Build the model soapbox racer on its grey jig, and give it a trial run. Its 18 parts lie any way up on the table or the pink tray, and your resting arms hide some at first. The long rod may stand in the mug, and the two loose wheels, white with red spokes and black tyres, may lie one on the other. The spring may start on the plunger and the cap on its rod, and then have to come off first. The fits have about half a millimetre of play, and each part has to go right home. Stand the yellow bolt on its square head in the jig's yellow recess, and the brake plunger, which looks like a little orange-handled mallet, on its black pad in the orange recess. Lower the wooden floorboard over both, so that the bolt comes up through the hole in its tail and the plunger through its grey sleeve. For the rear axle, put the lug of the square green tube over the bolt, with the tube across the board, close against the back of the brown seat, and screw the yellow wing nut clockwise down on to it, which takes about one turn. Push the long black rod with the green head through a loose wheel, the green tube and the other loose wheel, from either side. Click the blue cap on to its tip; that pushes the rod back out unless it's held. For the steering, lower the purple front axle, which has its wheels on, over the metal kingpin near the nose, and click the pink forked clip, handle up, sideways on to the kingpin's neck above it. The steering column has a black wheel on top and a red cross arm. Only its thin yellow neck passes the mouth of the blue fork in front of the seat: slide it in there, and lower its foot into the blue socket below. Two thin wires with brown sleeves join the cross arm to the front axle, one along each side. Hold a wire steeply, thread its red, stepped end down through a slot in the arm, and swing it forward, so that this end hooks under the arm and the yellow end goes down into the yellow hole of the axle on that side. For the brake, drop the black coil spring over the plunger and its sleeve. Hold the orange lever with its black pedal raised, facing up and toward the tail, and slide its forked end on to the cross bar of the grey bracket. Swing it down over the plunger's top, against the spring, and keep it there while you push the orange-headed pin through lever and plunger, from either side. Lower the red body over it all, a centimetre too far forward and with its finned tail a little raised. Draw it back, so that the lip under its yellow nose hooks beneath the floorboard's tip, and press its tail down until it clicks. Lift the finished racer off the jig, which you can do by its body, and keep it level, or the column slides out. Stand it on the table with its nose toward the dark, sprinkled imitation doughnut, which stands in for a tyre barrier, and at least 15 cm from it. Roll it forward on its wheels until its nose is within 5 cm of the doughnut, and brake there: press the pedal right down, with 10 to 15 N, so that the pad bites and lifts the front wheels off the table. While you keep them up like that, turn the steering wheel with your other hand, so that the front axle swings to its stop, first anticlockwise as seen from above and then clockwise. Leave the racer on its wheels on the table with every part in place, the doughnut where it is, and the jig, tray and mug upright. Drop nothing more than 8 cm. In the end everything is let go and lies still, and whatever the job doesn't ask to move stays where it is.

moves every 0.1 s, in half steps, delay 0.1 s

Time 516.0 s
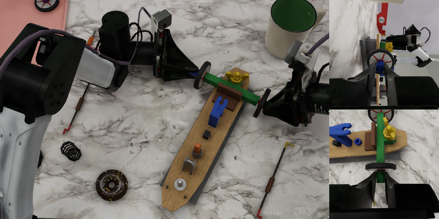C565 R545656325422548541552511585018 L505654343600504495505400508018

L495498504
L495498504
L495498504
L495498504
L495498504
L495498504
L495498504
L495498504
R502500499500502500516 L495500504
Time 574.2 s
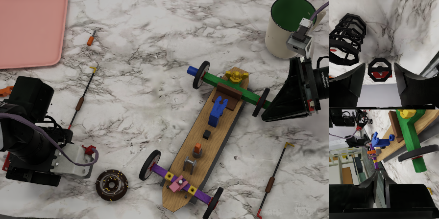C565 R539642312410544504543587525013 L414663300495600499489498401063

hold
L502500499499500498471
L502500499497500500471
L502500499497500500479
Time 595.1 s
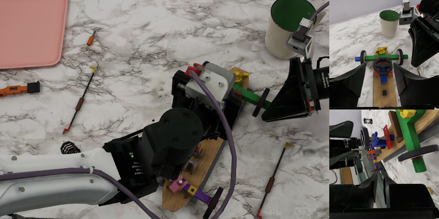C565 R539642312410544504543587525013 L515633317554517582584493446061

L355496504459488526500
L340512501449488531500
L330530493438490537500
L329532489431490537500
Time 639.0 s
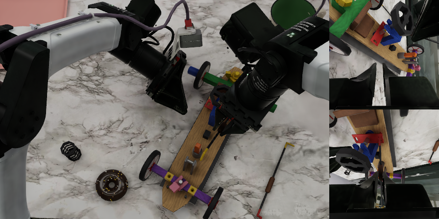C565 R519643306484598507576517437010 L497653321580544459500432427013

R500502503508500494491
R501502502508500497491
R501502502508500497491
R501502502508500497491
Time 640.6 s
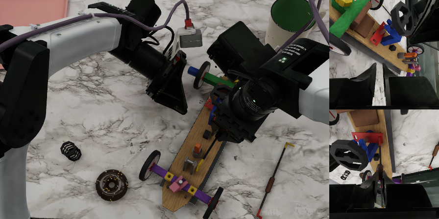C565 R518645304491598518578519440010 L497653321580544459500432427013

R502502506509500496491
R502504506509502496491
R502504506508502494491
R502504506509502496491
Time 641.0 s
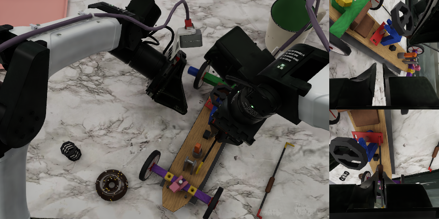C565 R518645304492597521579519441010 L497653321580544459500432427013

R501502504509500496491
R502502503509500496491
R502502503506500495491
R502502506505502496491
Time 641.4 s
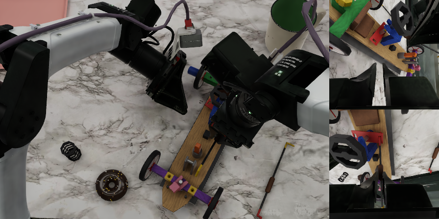C565 R518646304493597524579519442010 L497653321580544459500432427013

R502502506
R502502506
R504502505
R504502505
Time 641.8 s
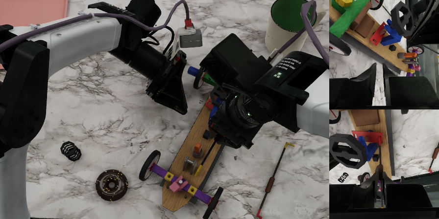C565 R518646304494597524579520442010 L497653321580544459500432427013

R504500505
R502500503
hold
hold
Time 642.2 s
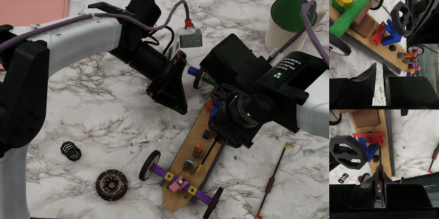C565 R518646304495597525579520442010 L497653321580544459500432427013

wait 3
R501502502503500498491
R501502504506500495491
R500506503510500493491
R500508503514500492491
R500510500517500490491
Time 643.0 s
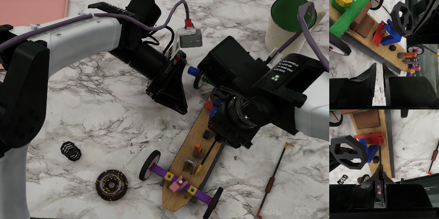C565 R518647304497596528580519443010 L497653321580544459500432427013

R500508503520500490491
R500506503520500490491
R499506506520502490491
R500506507523502490491 L492494506
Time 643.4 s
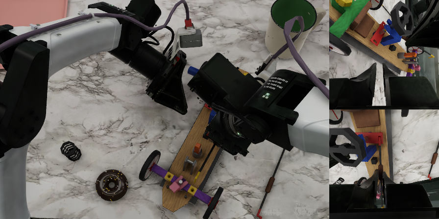C565 R518649303502594535582519446010 L497653321580544459500432427013

R500506507523504490491 L484486509
R500506507523504490491 L466464518
R500506507523504490491 L451444527
R500508507521502492491 L427420533507502500500
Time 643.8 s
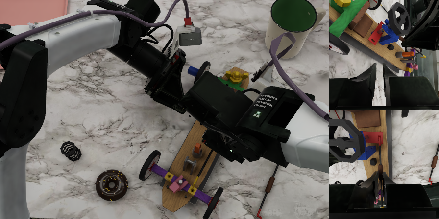C565 R517650303507590544583519448010 L496650322579545459500432427013

R502508506521502492491 L411408528510504500500
R502506506515502494491 L418420487529518498500
R501506502511500494491 L428432451546530498500
R502504503506500498491 L444448417572542496500
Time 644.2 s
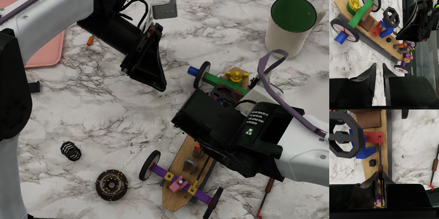C565 R517652303510586551584520449010 L485640328580546462499437422013

R502502503 L457456400590550492500
R502502503 L466470398603554490500
L473484415610556487500
L476494428613554487500
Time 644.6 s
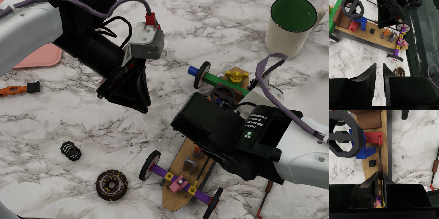C565 R518652303511585552584520450010 L478632313574556464478469407013

L477496437613552487500
L480494440616552488500
L481490442615550486500
L481488444615550486500
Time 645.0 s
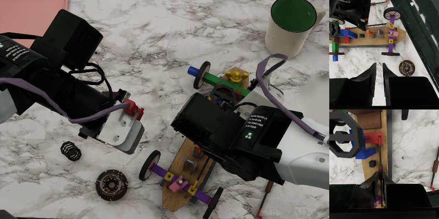C565 R518652303511584553584521450010 L475629300571566475453519414013

L481488444613548487500
L482488446612546488500
L482490446610542490500
L496504465598534491500
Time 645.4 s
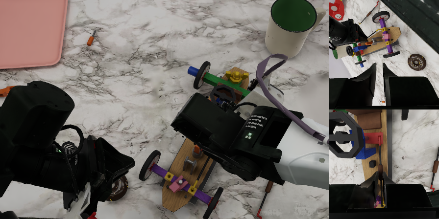C565 R518652303511584553584521450010 L473625287573568490437561452013

L512518483588526491500
L548548524565510493500
L575568553546498495500
L590564572531488491500
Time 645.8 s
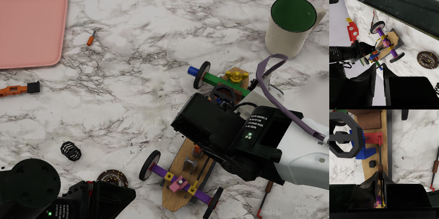C565 R518652303511584553584521450010 L476629278574567498433574491013

L594550574525488486500
L580518560521490482500
L565494549520494477500
L543474537518494477500
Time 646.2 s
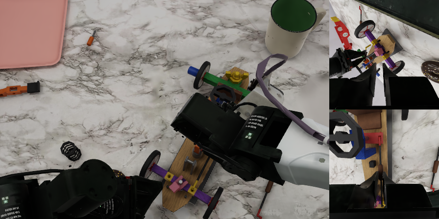C565 R518652303511584553584521450010 L486642284570571503429570493013

L527476529516494481500
L512486523512494489500
L506494521510494493500
L504498519508494494500
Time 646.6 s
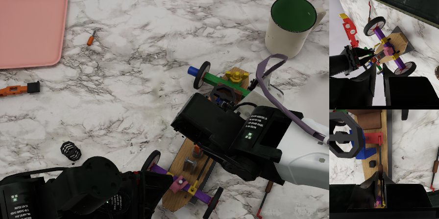C565 R518652303511584553584521450010 L489639286575566505434575496013

L502498519509494496500
L502498516508494497500
L502498513506496498500
L502498509
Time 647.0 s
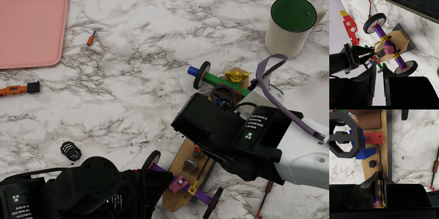C565 R518652303511584553584521450010 L490639287576564509436576497013

hold
hold
hold
hold
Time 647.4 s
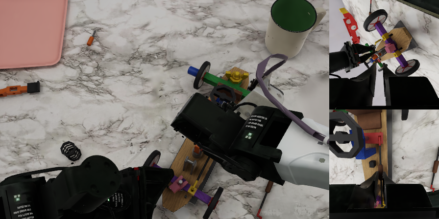C565 R518652303511584553584521450010 L490639288576564510436577497013

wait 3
R500500500500500497491
R500500500504500495491
R499504498506502491491
R499506498509500488491
R499508498509502488491
R500510503509502488491
R501512504507504490491
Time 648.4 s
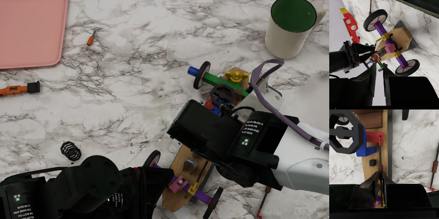C565 R517652302512582556585520451010 L490639288576564510436577497013

R502510503505502494491
R501510502504502495491
R501508502
R500508503
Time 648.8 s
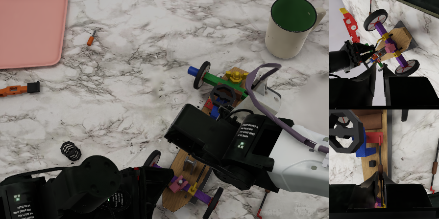C565 R518653303514581557585520451010 L490639288576564510436577497013

R501508502
R500508500
R500504500
hold
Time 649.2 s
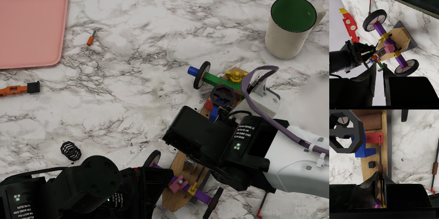C565 R518653303516580558585519451010 L490639288576564510436577497013

hold
R500502500502500499491
R500504500503500498491
R500504500505500496491
R500506500506500495491
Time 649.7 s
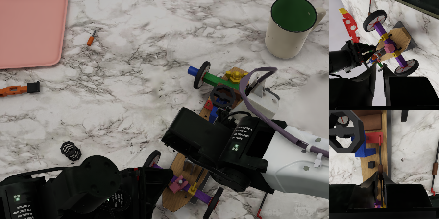C565 R518654303517579559585518451010 L490639288576564510436577497013

R500504500
hold
hold
hold
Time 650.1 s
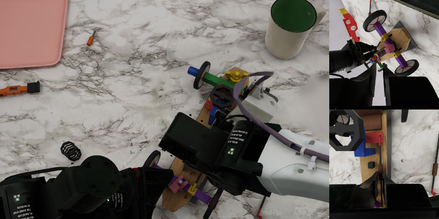C565 R518654303518578560586518451010 L490639288576564510436577497013

hold
hold
hold
hold
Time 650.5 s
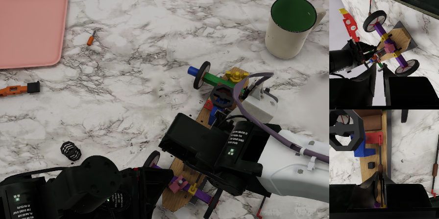C565 R518654303518577561586518452010 L490639288576564510436577497013

hold
R499500498500500500514
R499500498500500500509
R500500500500500500508
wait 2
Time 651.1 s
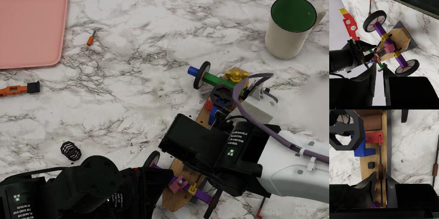C565 R518654303518577561586518452019 L490639288576564510436577497013

hold
R500498500
hold
R502486496
R504474495
R508452487
R507430482
R511404472
R521390462500498503500
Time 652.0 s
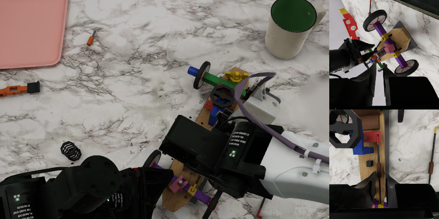C565 R519651301519578560586517452019 L490639288576564510436577497013

R529398453498488494500
R535410446494476485500
R538438444487458470500
R539456445480440457500
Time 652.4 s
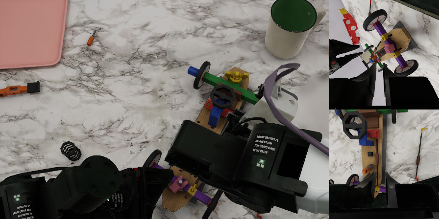C565 R522639294517578561589514457019 L490639288576564510436577497013

R537472452476424448500
R532480453471412445500
R526482455469404446500
R525480456467400447500
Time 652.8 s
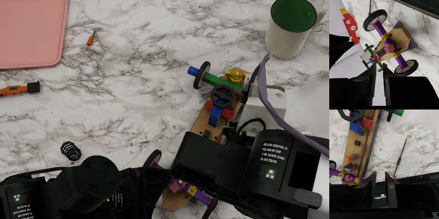C565 R528638288519579558598487486019 L490639288576564510436577497013

R521478462466396448500
R521476464466394448500
R519474468465394451500
R517474472467392453500
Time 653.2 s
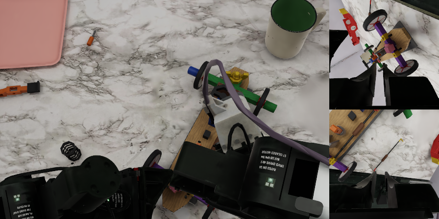C565 R533637284517583553586461533019 L490639288576564510436577497013

R512472476466392455500
R510472480466390458500
R507472482466390458500
R504472485465388461500
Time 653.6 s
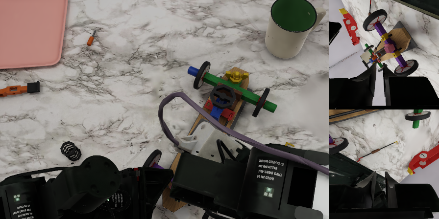C565 R537636281514587548549452573019 L490639288576564510436577497013

R499474486467388463500
R495476486465388464500
R490478487465388467500
R488480487465386467500
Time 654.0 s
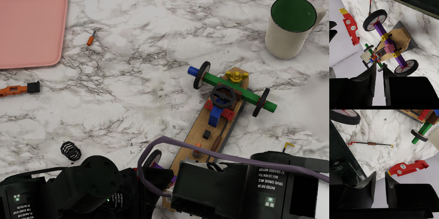C565 R538635281512591541497459591019 L490639288576564510436577497013

R484482485463386468500
R480482483463384471500
R480492477462390473500
R479502473465394477500
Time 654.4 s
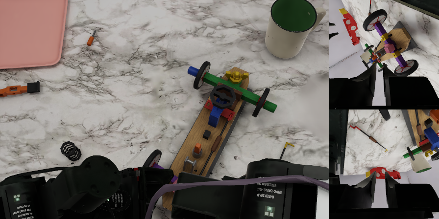C565 R537634281511594532446478581019 L490639288576564510436577497013

R485534464470410483500
R495564456472426486500
R508602451477450490500
R503618450482470499500
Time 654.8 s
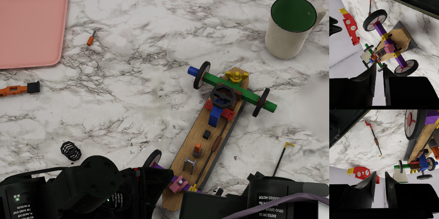C565 R537640278512596526417496555019 L490639288576564510436577497013

R493610455486484508500
R485594461490492513500
R477566470489498516500
R479548476491500514500
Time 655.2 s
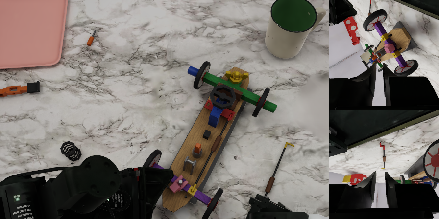C565 R540655273514596524411501546019 L490639288576564510436577497013

R481528482491502512500
R485516484492502509500
R490510483489502506500
R492508483490502503500
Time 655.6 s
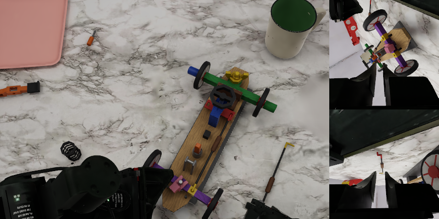C565 R538659272509596525411497545019 L490639288576564510436577497013

R495508484490502503500
R498508484491502502500
R496506485491500502500
R499504488493500500500
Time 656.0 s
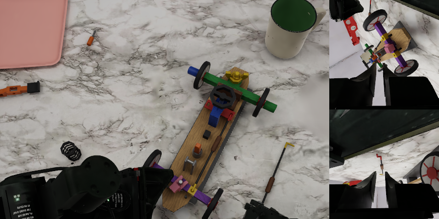C565 R538660272509597523411497546019 L490639288576564510436577497013

R501502494
hold
hold
hold
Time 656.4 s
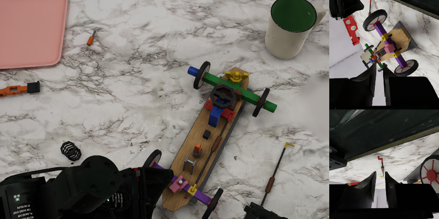C565 R538660270508598520411498546019 L490639288576564510436577497013

hold
R501498504499500496500
R501498504497502492500
R500498503492500486500
R496494501487500482500
R491488502482498476500
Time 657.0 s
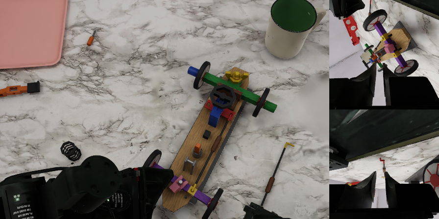C565 R539662270513597519412503547019 L490639288576564510436577497013

R491484502479496473500
R497486500479496473500
R502486496481496474500
R506494498484496479500
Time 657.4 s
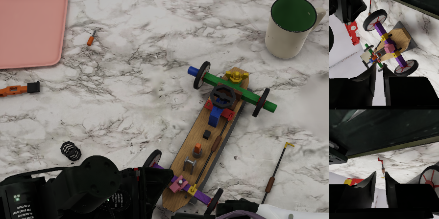C565 R537662271524596511413517547019 L490639288576564510436577497013

R508500501489496486500
R509510508493496490500
R508514511494496495500
R507514510495498496500
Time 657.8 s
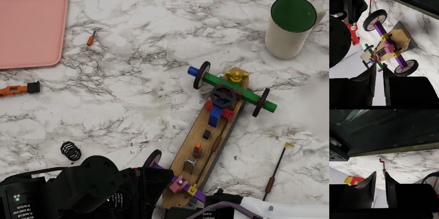C565 R538663271531595507414525545019 L490639288576564510436577497013

R506518508
R508520507
R509518506
R509518506
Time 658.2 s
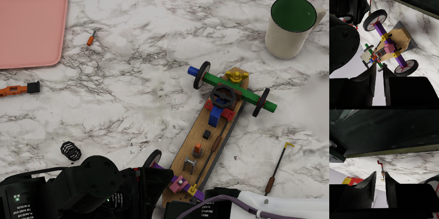C565 R538665272531595505414525545019 L490639288576564510436577497013

R508516507
R509514506
R509514506
R508512504
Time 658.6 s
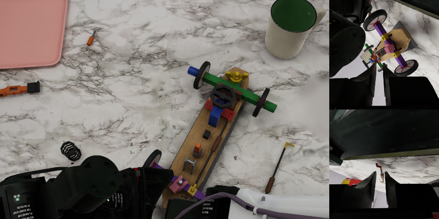C565 R538667273531595505414525545019 L490639288576564510436577497013

R508510504
R508508504
R509506506
R509504506
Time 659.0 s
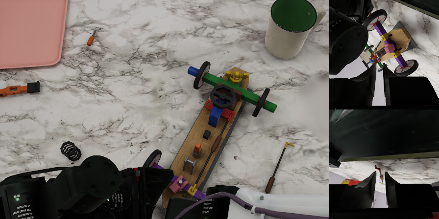C565 R538669273530595505414525545019 L490639288576564510436577497013

R510504503
R510502503
R510502503
R510502503
R508502501
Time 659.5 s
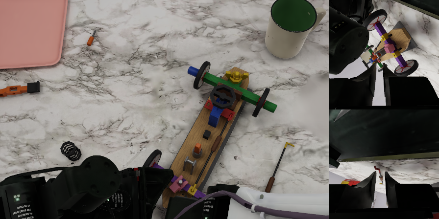C565 R539669273530595505414525545019 L490639288576564510436577497013

R506500501
hold
R503498500502498499481
R503498500502500499481
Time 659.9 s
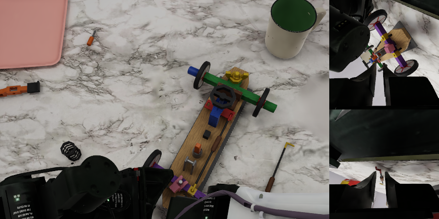C565 R539669273531595504414526544015 L490639288576564510436577497013

R503498500502500499489
hold
hold
hold
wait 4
